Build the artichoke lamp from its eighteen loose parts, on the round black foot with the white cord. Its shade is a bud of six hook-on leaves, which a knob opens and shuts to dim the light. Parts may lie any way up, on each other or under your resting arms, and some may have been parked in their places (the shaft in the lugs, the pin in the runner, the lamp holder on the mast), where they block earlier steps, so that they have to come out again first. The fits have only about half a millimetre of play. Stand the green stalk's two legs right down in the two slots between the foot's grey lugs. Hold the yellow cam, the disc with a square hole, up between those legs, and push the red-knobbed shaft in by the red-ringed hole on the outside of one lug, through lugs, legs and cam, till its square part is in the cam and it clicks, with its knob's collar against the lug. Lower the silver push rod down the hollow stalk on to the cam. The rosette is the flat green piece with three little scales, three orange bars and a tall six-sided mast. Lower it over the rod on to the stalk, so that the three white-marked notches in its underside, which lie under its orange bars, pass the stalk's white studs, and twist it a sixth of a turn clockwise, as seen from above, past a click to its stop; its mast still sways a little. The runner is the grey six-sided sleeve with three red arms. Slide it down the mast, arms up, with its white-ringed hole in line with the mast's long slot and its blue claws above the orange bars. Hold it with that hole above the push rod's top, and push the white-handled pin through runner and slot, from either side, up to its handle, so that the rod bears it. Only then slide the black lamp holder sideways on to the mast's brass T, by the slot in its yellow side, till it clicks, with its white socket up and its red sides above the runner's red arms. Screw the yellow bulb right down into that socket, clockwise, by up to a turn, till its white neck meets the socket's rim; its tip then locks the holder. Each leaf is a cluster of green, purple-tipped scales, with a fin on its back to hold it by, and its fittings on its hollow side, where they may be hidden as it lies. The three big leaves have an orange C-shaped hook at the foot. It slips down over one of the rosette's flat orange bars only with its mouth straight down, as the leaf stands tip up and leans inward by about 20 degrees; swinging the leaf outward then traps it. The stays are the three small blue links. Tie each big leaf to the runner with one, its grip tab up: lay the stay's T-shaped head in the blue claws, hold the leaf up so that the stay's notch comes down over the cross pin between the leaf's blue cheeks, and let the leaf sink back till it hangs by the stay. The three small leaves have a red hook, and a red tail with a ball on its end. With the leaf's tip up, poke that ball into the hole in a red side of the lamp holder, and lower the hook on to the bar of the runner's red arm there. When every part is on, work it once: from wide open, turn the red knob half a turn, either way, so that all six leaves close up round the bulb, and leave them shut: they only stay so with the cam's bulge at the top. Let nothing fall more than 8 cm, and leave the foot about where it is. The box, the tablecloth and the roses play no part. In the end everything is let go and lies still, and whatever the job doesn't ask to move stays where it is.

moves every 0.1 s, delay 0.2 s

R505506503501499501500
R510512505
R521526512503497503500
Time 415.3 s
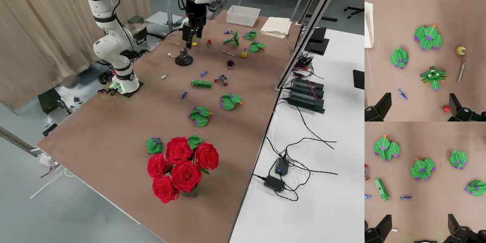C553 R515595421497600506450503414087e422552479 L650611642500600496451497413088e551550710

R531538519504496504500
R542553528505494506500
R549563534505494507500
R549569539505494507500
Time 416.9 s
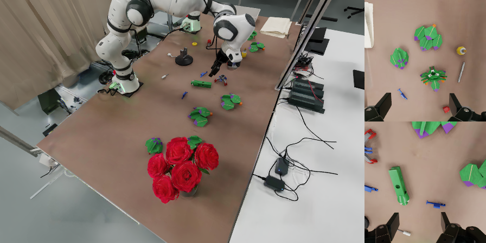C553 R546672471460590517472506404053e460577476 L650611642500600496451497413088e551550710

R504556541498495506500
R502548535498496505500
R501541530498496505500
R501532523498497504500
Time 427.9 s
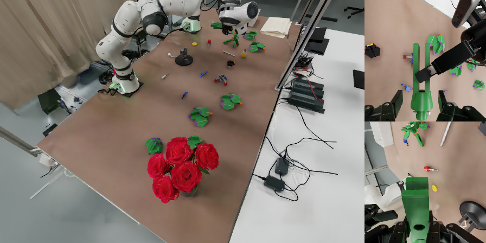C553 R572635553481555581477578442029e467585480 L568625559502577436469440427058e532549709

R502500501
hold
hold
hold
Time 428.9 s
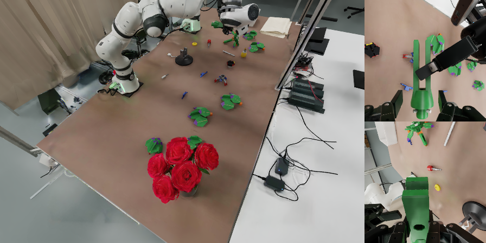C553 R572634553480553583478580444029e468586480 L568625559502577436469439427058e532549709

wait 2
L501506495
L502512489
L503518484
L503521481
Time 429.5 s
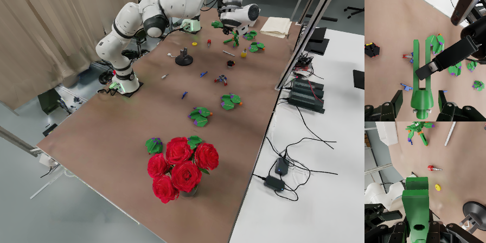C553 R572634553480553583478580444029e468587480 L568626559502576436469439427058e532549709

L504520480500501499500
L504517480
L503512481
L502509482
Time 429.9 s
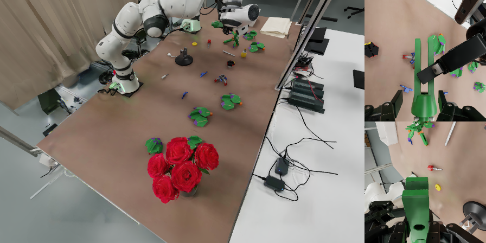C553 R572634553480553583478580444029e468587480 L569632556503576435470439427058e535549705

L502507483
L502506483
L502507483
L502506484
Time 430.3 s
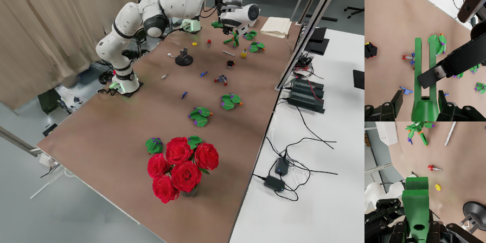C553 R572634553480553583478580444029e468587480 L569634554503576435470439427058e537550703

L502504485
L502502487
L502500488
L502500489
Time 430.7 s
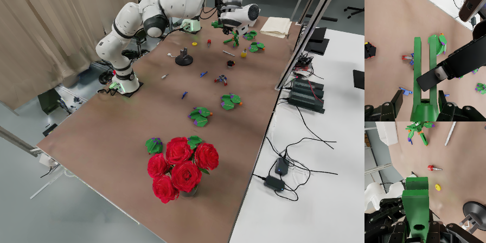C553 R572634553480553583478580444029e468587480 L569636553503576435470439427058e538550701

L502500489
L502500490
L502500490
L502500490
L502500490
L502500490
L502501491
L502502493
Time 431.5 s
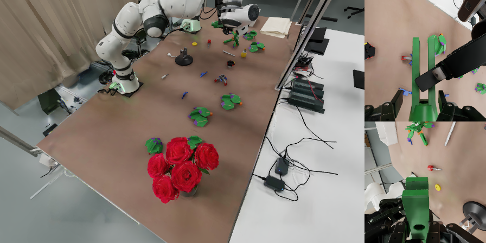C553 R572634553480553583478580444029e468587480 L569635552503576435469439427058e539551700

L502502496
hold
hold
L501498502
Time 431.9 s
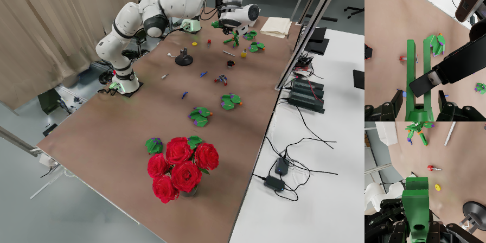C553 R572634553480553583478580444029e468586480 L569636550502576435469439427058e540551699

L501498503
L501499503
L501499503
L501499503
L500499503
L501499503
L501499503
L501499503
L501499503
L501499503
L501499503
L500499503
L500499503
L500499503
L500499503
L500499503
L500499503
L500499503
L500499503
L500499503
L499500503
L499501503
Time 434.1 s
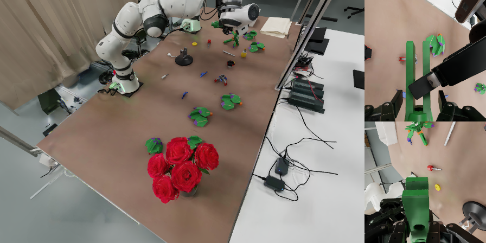C553 R572634553480553582478580444029e468586480 L569636550503576435469439427058e540551699

L499501503
L499502503
L499502503
L499502503
L499502503
L500502503
L500502502
L500502502
L500501502
L500501502
L500501502
L500501502
L500501502
hold
L500501501500500500460
L500500500500500500460
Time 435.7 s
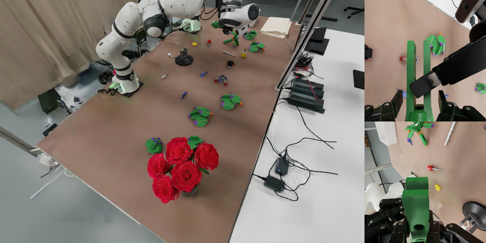C553 R572634553480553582478579444029e468586480 L569636550503576435469439427057e540551699

L500500500500500500460
L500500499500500500461
L500500499500500500466
L500500499500500500466
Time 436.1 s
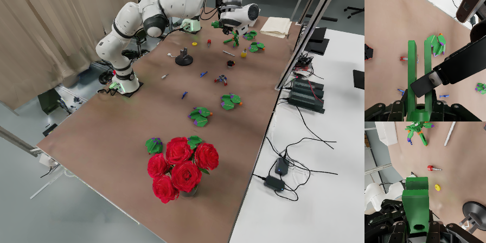C553 R572634553480553582478579444029e468586480 L569636550503576435469439427035e540551699

L500500499500500500466
hold
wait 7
R500499500500500500514
R500499500500500500513
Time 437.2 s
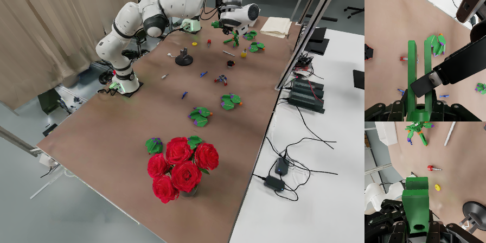C553 R572634553480553582478579444029e468586480 L569636550503576436469439427035e540551699

R500499500500500500513
R500500500500500500506
hold
hold
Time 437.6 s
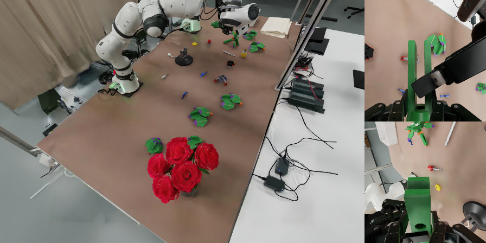C553 R572634553481553582478580444042e468586480 L569636550503577436468440427035e540551699

R499502500
R499502500
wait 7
R502496494
R504491487
R505487481
R506484477
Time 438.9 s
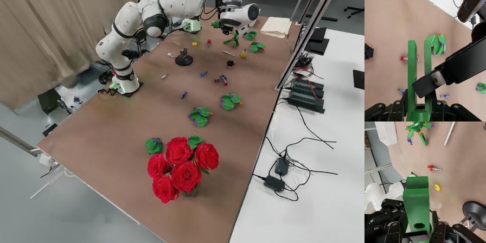C553 R573633551481553583477580444042e467586479 L569636550503577436468440427035e540551699

R506483475
R506484475
R506490482
R505497490
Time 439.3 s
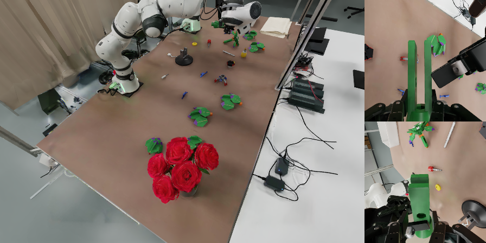C553 R573628545482553583478580444042e467586478 L569636550503576436468439427035e540551699

R505503496
R504507498
R504507499
R504507499
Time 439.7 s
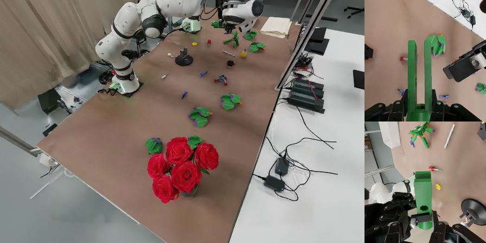C553 R574626543482553583478580444042e467586477 L569636550503576436469439427035e540551699

R504507499
R504506499
R504506499
R504506499
R504506499
R504506499
R506505498
R508502497
R508498495
R507494494
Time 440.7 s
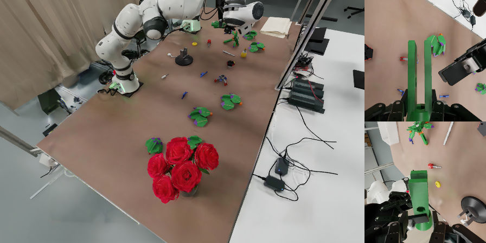C553 R573629544479551583476580445042e469588478 L569636550503576436469439427035e540551699

R505492494498501498500
R505492494498501497500
R504493494498501497500
R504493494498500497500
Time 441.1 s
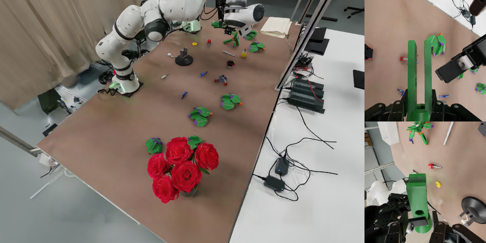C553 R574629544479551584476580445042e470590478 L569636550503576435469439427035e540551699

R504493494498500497500
R504493494498500497500 L505500506
R505494494498501497500 L511500511
R505494494498501497500 L523500526
R504495495498501498500 L532500539
R503496496 L508513548507512494490
